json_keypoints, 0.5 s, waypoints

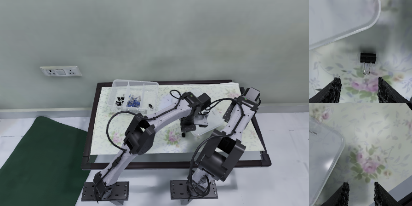R 269 -407 136, 25 -20 -95, -61 -79 1, 29. L 277 -186 76, 6 -2 -100, -100 -6 -6, 41. Camera -153 -37 938, 56 0 -83, -2 -100 -2
{"right": {"points": [239.0, -382.3, 249.6, 283.9, -387.2, 135.7, 253.7, -426.4, 136.2]}, "left": {"points": [269.2, -183.6, 195.4, 246.4, -187.5, 73.8, 307.2, -184.2, 77.6]}}

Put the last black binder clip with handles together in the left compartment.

{"right": {"points": [239.2, -382.0, 249.8, 284.6, -386.3, 136.0, 253.9, -426.2, 136.4]}, "left": {"points": [266.6, -183.0, 181.4, 236.1, -185.1, 61.2, 298.2, -183.1, 61.5]}}
